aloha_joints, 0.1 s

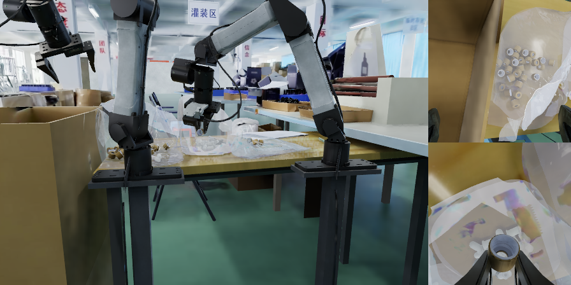R joints 58 112 86 -54 14 -99, 250 71 83, 30 1 -95, 39 91 13, 21. L joints 63 82 88 -88 35 46, 201 430 256, 56 -17 -81, 16 -94 30, 97. Camera -692 178 220, 97 -15 -19, -15 -99 0
[1.099, 1.436, 1.527, -1.529, 0.609, 0.795, 0.99, 1.008, 1.950, 1.498, -0.947, 0.249, -1.727, 0.22]

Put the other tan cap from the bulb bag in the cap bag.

[1.099, 1.436, 1.527, -1.529, 0.609, 0.795, 1.00, 1.085, 2.052, 1.673, -1.013, 0.161, -1.204, 0.15]
